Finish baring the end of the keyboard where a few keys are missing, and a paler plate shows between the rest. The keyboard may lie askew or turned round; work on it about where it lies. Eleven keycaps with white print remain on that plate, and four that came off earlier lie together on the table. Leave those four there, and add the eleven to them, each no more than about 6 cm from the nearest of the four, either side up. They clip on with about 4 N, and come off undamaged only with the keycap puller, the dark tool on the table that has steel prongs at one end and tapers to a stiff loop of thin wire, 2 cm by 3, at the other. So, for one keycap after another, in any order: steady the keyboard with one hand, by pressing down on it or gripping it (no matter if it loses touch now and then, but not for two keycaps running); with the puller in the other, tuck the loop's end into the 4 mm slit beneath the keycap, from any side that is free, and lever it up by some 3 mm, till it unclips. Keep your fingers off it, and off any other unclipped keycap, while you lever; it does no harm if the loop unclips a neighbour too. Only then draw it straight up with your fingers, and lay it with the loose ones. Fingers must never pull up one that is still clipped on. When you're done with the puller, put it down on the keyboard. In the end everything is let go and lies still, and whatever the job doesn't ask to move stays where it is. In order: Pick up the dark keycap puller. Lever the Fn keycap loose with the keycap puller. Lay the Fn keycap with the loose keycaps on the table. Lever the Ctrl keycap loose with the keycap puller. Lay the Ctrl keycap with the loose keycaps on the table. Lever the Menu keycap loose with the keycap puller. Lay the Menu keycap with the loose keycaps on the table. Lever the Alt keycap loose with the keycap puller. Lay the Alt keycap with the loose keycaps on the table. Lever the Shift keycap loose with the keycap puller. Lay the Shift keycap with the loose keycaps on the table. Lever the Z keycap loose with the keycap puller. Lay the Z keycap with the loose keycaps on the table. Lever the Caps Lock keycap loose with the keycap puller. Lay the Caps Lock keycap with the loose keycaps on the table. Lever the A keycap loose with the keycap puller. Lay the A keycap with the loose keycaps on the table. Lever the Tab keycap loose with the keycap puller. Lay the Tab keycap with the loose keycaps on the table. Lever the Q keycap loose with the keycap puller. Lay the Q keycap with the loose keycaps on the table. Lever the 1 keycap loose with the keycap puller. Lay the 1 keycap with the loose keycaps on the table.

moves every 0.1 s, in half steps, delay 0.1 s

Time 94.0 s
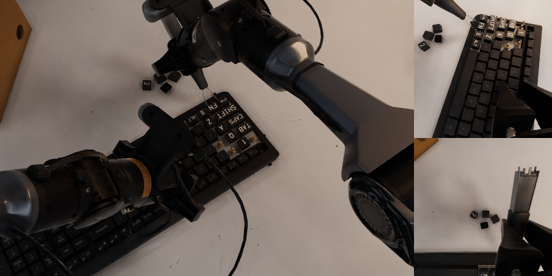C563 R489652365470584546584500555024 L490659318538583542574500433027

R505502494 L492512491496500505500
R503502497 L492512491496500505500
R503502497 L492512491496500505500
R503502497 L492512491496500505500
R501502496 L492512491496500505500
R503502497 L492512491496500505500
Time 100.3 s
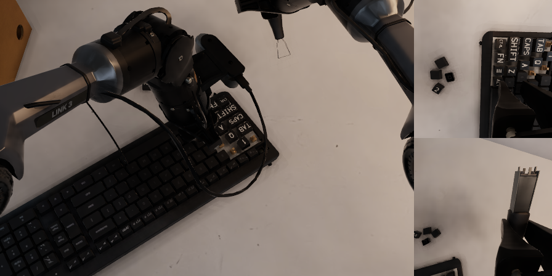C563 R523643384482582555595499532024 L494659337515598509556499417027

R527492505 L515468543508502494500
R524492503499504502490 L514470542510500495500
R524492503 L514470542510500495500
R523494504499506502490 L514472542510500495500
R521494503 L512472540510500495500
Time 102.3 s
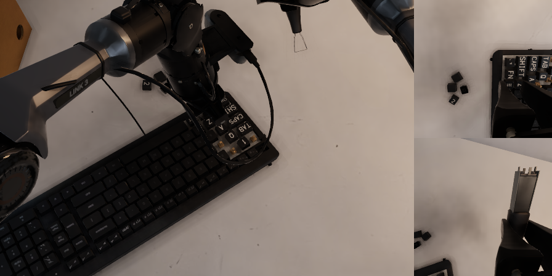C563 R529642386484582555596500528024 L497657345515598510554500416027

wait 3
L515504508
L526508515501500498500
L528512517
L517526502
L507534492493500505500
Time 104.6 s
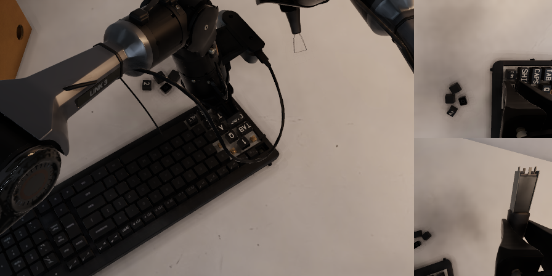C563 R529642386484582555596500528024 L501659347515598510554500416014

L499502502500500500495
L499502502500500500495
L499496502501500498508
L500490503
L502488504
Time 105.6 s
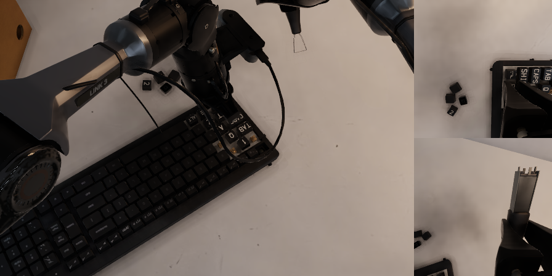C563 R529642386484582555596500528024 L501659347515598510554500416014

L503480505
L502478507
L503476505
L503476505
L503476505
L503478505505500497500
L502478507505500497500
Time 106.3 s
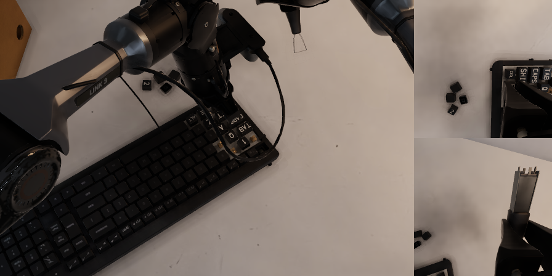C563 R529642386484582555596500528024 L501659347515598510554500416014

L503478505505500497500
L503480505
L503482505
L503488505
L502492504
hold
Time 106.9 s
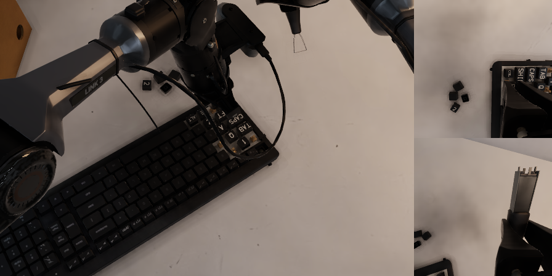C563 R529642386484582555596500528024 L501656348516598512554501416014

hold
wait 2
L477500520
L456496541497498500500
L451494547
L446522546495498503500
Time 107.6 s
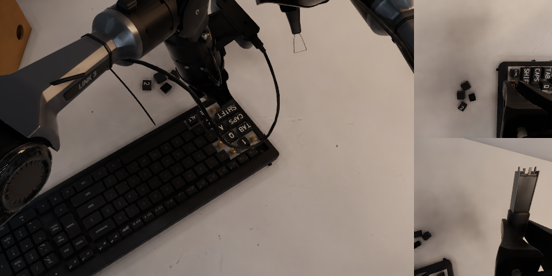C563 R529642386484582555596500528024 L498654352517598514554503416014

L449552537490500505500
L462560525489502504500
L479552511490500502500
L493542502494500500500
L503532497
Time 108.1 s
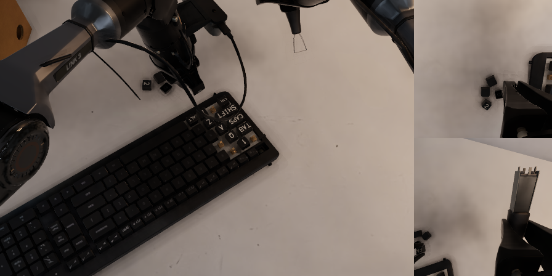C563 R529642386484582555596500528024 L489660360514598512555502417014

L505530497
L504526493
L502524491493500499500
L504520490493500499514
L502520491493500499507
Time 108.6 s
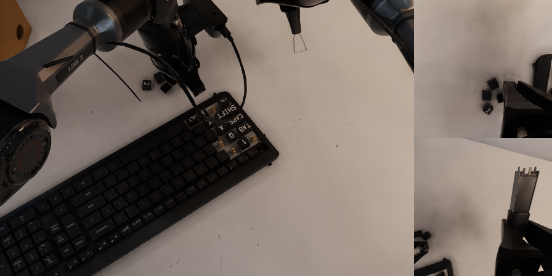C563 R529642386484582555596500528024 L489662361515598513555503417016

L502518491
L502518491
L501514493
L500508494
L498504496
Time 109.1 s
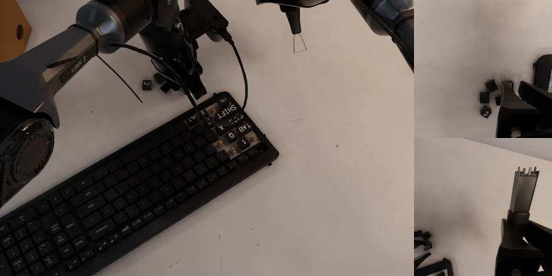C563 R529642386484582555596500528024 L489664360515598511555501417021

L497486497
L497470497
L504452477505496497506
L510436458512490492506
L516436455514488491500
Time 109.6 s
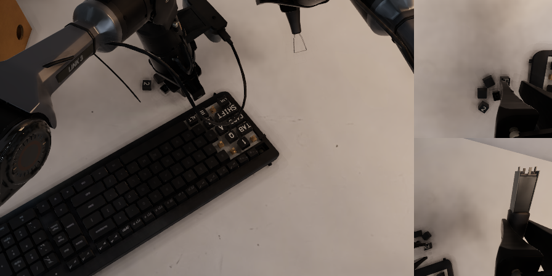C563 R529642386484582555596500528024 L489661357515598509556499417024

R484500494500496500490 L522446448519486487500
R465500488500492500490 L519458436520482486500
R467500489500492500490 L512470450519486487500
R448500481500488500490 L510478450519486487500
R433500473501484498490 L505482443520486486500
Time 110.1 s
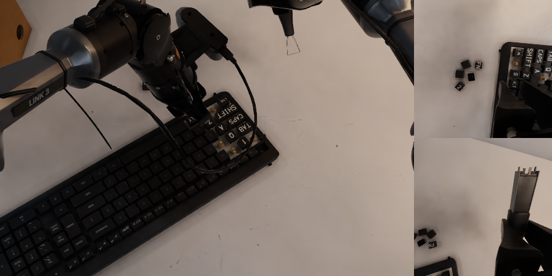C563 R525642384483582554595500530024 L491654344521596519563502423026

R437498474501486498490 L504484447519488487500
R434496472501484498490 L502488440519488485500
R433492470503484500490 L500490436519488482500
R439492473503484500490 L499492438519490482500
R439492470503484500490 L502496435517492480500
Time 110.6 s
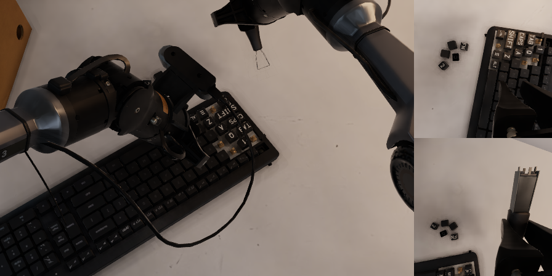C563 R511644378477583551591500540024 L490654330526592530570503429026

R434490469504484501490 L504500432517492478500
R439490470504486501490 L504502435514494478500
R443488471504486501490 L507496461510496482500
R447486475506488502490 L510488485508500488500
R456484480506490502490 L513482501507500492500
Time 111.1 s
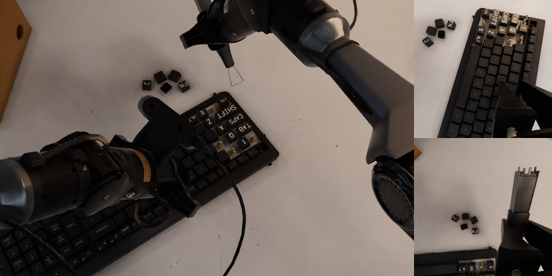C563 R499646371473584547587500549024 L488657318532587537574501433026

R465484485506490502490 L511484502507502495500
R472482489506492502490 L510486501504500495500
R478482491506494502490 L509486502505502497500
R487482497506496502490 L506488502
R493488502 L506492502
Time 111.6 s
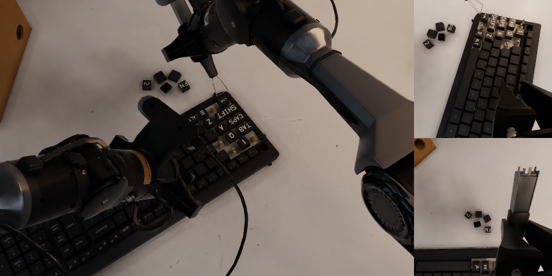C563 R493646367471584546584500554024 L489656318534586538574501433026

R495492506504498501490 L503496500
R495494506
R495496506
R495502506
R495502506
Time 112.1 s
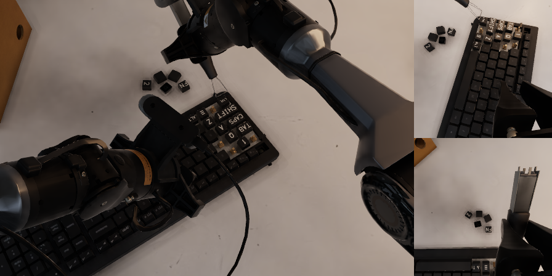C563 R493647367470584546584500554024 L490655318535585539574501433026

R498500506
R496498505
R497498503
R497498503
R497498503
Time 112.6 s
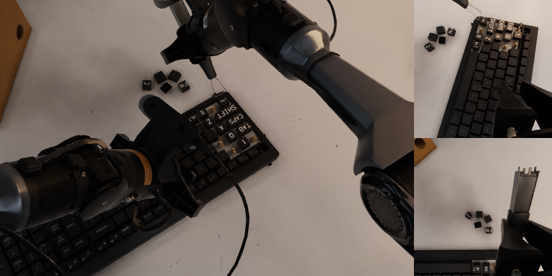C563 R493647367470584546584500554024 L490655318535585539574501433026

R497498503
R497498503
R499498502
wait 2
R499508502498500499490 L500514500
R496518502497500497490 L500526500498500499500
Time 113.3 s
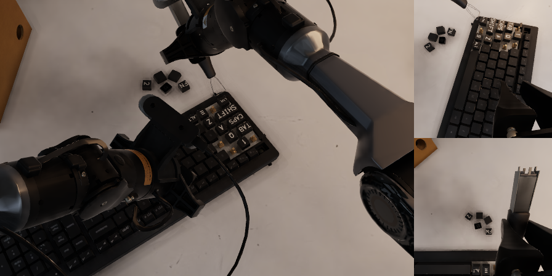C563 R492647368470583547584500554024 L490655318535585539574501433026

R496522502 L500532497
R499522502 L497538495
R500514500498502499490 L491538492
R500510503 L488536492
R503508500 L490526494
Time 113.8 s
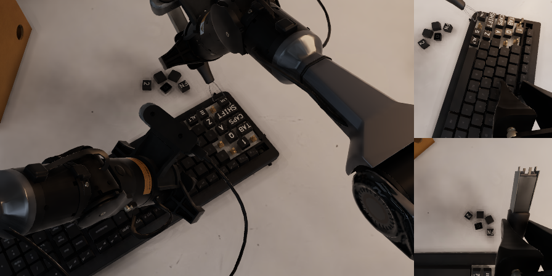C563 R492651368470584545584500555024 L490659317536584540574500432026

R504506498 L493520496
R505504497 L490520496
R507502495 L490520496
R508504494 L490520496
R509504492 L490520496496500505500
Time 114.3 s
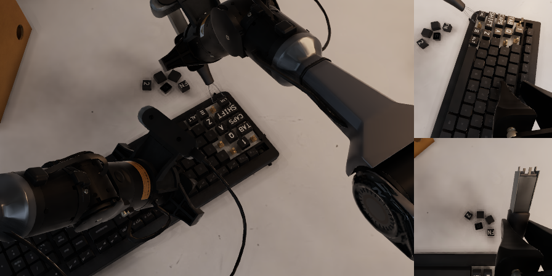C563 R492652367470584546584500555024 L490659317537583541574500432026

R509504492 L490518496
R511506491 L491518495
R514506493488500508490 L491516495496500505500
R518506497481500518490 L491516492496500505500
R518506497475498526490 L491516492496500505500
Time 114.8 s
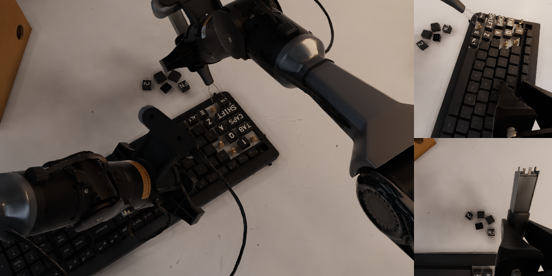C563 R492651367467583546583502555024 L490659317538583541573500432026

R521506500471500530490 L491516492496500505500
R521506500471498533490 L491516492495500506500
R518508500471498533490 L491514492495500506500
R513508498480498523490 L491514492495500506500
R507508495487498512490 L490516494495500506500
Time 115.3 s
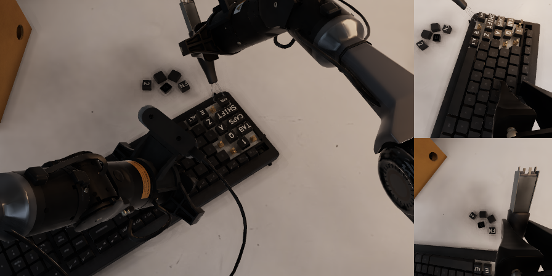C563 R495651369450580533580528552024 L490659317538583541573500432026

R498506490499498492490 L490514494496500505500
R491504489509498478490 L490514494498500506500
R489502491514500469490 L490514494496500507500
R488502492518500468490 L491516492495498506500
R493502496513500477490 L490516494495498506500
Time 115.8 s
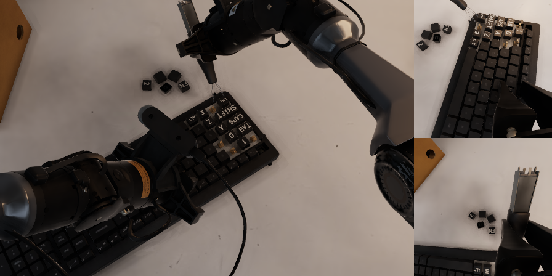C563 R494651368456582536582521554024 L490659318538583541573500432026

R492500501510502480490 L490514494495500506500
R492498503512502481490 L491514492496500507500
R491498508513504479490 L491514492496500507500
R493498505509502484490 L490514494495500506500
R497496503505502491490 L491514492496500505500
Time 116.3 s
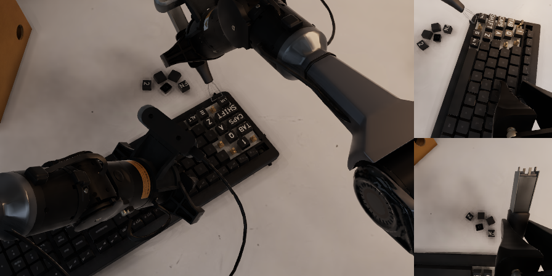C563 R491652368468584544583503555024 L490659318538583541574499432026

L491514492498500506500
R507498501 L491514492496500507500
R507498501 L491514492495500506500
R507498501 L491512492496500505500
R507498501 L491514492496500505500
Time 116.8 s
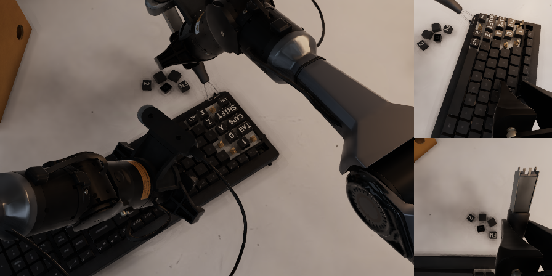C563 R490652368469584545583500556024 L490659318538583541574499433026

R504498501 L491514492496500505500
R503498503 L491512492496500505500
R503496503 L491514492495500506500
L491514492496500507500
L491514492498500506500
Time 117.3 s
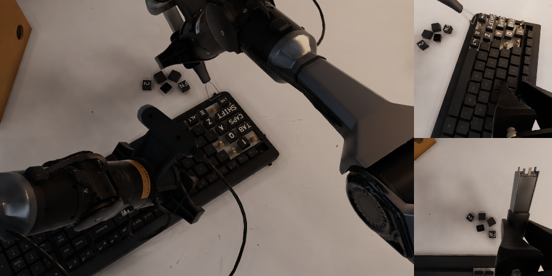C563 R490651368470584545583500555024 L490659318538583541574499433026

L491514492496500505500
L491514492496500505500
L491514492495502506500
L491514492495500506500
L491512492498500506500
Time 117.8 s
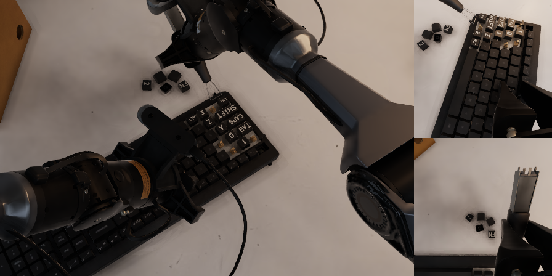C563 R491651368470584545583500555024 L490659318538582541574499433026

L491514492498500506500
L491514492496500505500
L491514492495500506500
L491514492495502506500
L491514492495502506500
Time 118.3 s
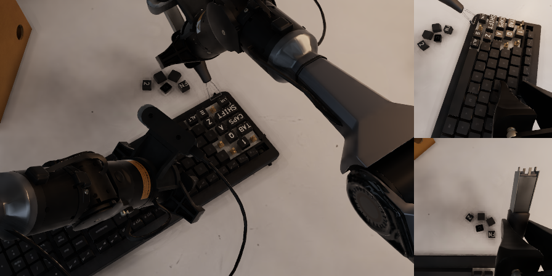C563 R491651368470584545583500555024 L490659318538582541574499433026

L491512492498500506500
L491512492498500506500
L491514492495500506500
L492514491495500506500
L491514489495502506500
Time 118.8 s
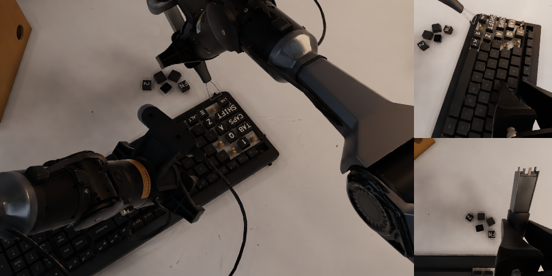C563 R491651368470584545583500555024 L490659318538582541574499433026

L489512491496500505500
L492512491498500506500
L492514491496500507500
L492512491496500505500
L491512492496500505500
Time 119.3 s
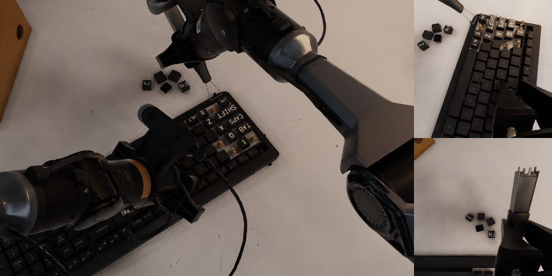C563 R491651368470584545583500555024 L490659318538582542574499433026

L492512491496500505500
L492512491496500505500
L492512491496500505500
R504502498 L491512492496500505500
R507504498 L491512492496500505500
R507506495 L492512491496502505500
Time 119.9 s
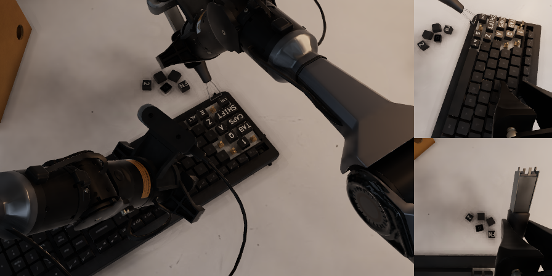C563 R491652368470584545583500555024 L490659318538582541574499433026

R505502497 L492512491496500505500
R503500497 L492512491498500506500
R503502497 L492512491498500506500
R502502494 L492512491496500505500
R504502493 L491512492496500505500
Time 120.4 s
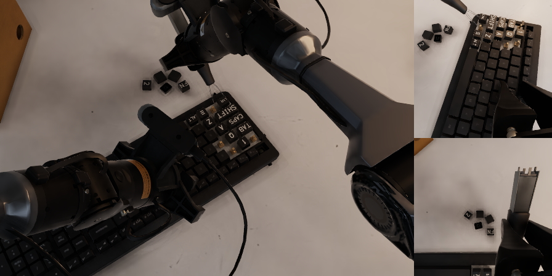C563 R492652367471584545584500555024 L490659318538582542574500433026

R504504493 L491512492496502505500
R504504493 L492512491496502505500
R502504494 L492512491495502506500
R501504496 L492512491498500506500
R500504497 L492512491498500506500
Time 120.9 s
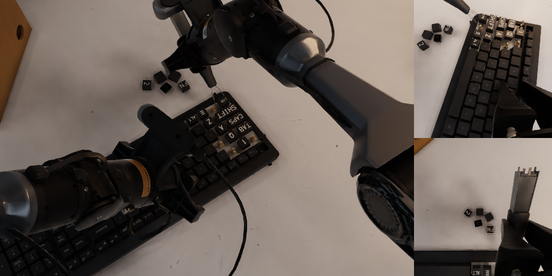C563 R493652366471584545584500555024 L490659318539582541574499433026

R500504497 L492512491496500505500
R500504497 L491512492496500505500
R500504497 L492512491496502505500
R501504498 L492512491495502506500
R500504497 L489512491496500507500
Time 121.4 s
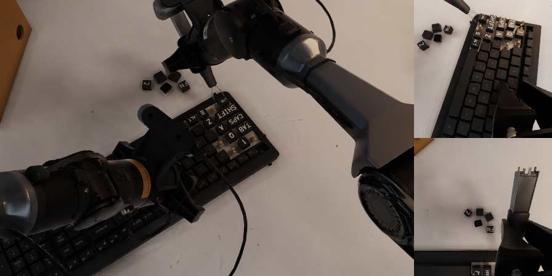C563 R493652366470584546584500555024 L490659318539582541574499433026

R501504498 L491512489498500506500
R501504498 L491512489496500505500
R501504498 L491512489496500505500
R501504498 L491512489495502506500
L491512489495502506500
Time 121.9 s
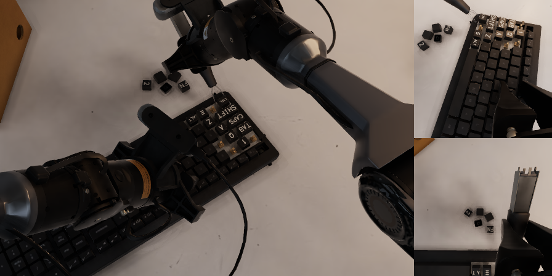C563 R493652366470584546583500555024 L490659318538582542574499433026

L492512491498502506500
L492512491498500506500
L491512492498500506500
L491512492496500505500
L491512492496500505500
